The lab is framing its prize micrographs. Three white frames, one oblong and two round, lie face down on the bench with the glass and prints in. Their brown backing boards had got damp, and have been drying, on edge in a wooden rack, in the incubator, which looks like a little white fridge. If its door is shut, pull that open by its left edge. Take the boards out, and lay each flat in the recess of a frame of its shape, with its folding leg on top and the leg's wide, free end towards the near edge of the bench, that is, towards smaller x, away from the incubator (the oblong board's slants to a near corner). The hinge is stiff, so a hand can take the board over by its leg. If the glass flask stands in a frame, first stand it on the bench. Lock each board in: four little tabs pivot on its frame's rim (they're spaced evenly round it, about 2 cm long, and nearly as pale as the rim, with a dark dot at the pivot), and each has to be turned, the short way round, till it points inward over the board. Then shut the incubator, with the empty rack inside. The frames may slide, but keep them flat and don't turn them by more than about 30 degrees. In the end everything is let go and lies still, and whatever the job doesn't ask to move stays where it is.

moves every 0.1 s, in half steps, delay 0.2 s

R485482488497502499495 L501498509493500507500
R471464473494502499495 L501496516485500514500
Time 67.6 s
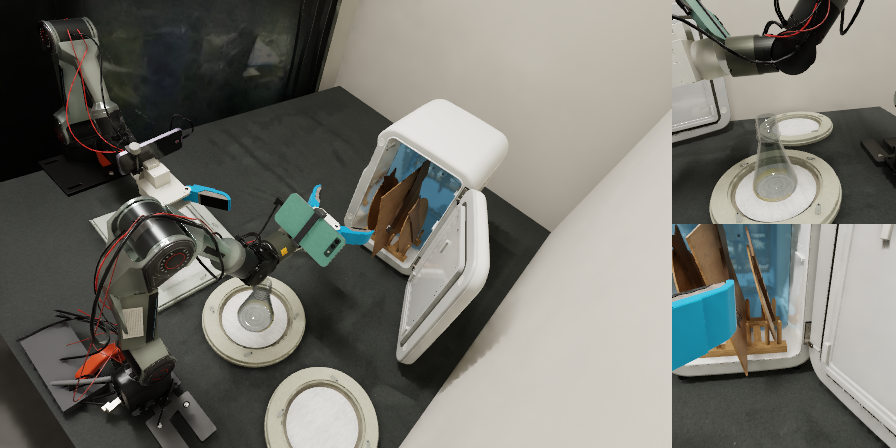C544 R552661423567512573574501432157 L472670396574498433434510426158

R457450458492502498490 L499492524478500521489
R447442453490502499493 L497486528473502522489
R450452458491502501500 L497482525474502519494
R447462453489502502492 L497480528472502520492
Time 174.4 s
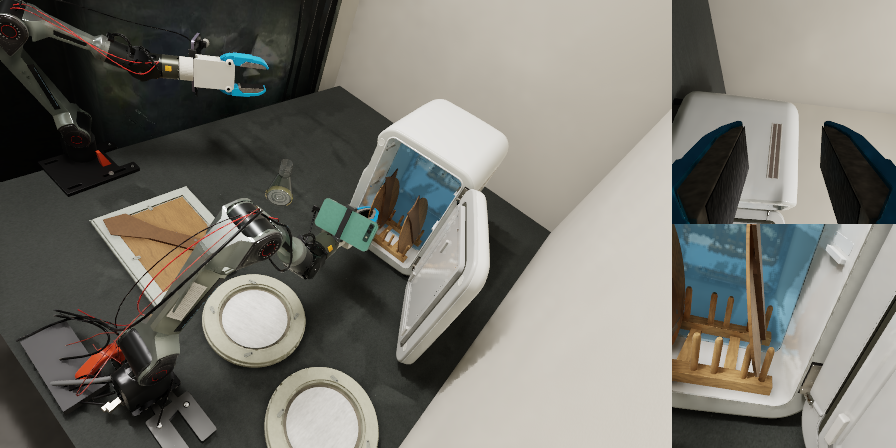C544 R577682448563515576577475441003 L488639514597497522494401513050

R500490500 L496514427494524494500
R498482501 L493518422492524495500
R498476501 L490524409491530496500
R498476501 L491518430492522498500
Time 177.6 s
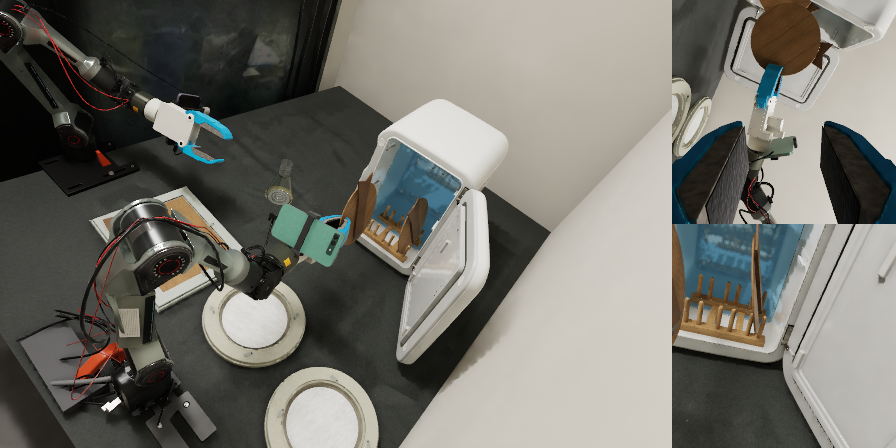C544 R551667418563519575577472442003 L473660454590501455520410538050

R460478500465498463499
R461480499463498464499
R460482500461496465499
R458482501461494465499
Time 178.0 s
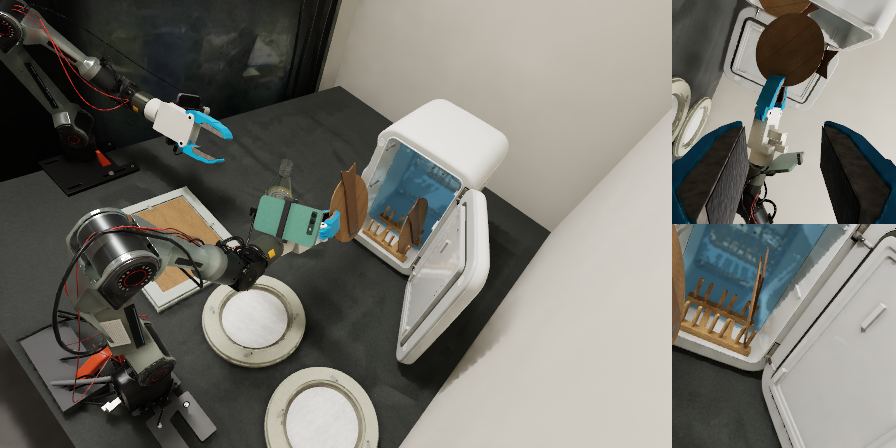C544 R544663418566519573570450450003 L473660454590501456520410538050

R459478502461492465499
R458472505463490464499
R457468506464486466499
R454468506463484467499
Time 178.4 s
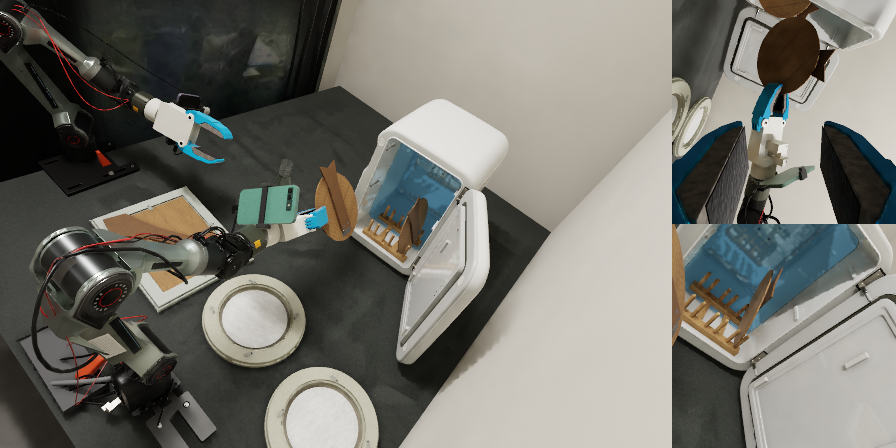C544 R536662418566525571562429467003 L473660454590501456520410538050

R454470506464480469499
R452472507464478469499
R450472508465474470499
R449472509465472468499
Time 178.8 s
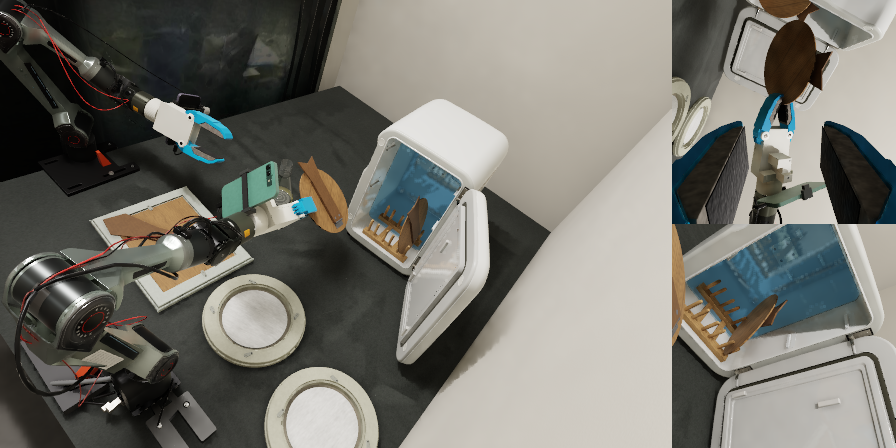C544 R528659419563530572553416489003 L473660454590501456520410538050

R449474509467470471499
R450476508470468472499
R467480504479476478499
R472480504485476481499
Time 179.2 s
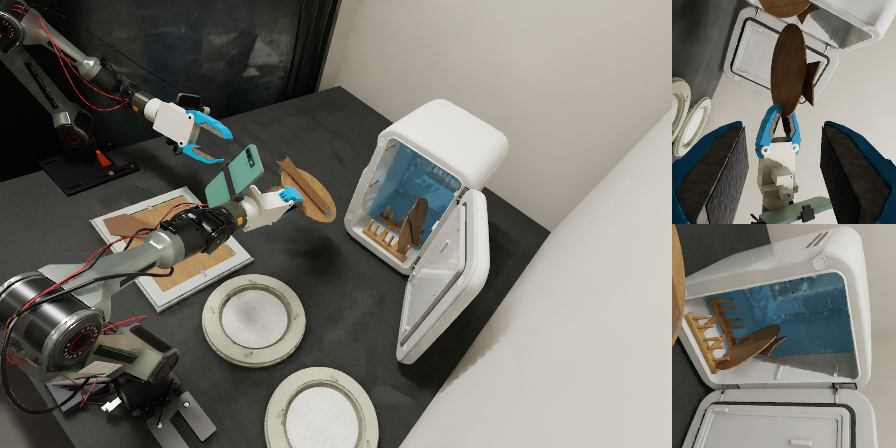C544 R521657420557536574544411510003 L473660454590501456520410538050

R475480506489478483499
R477478505489478483499
R483476503492482484499
R488478503493484485499
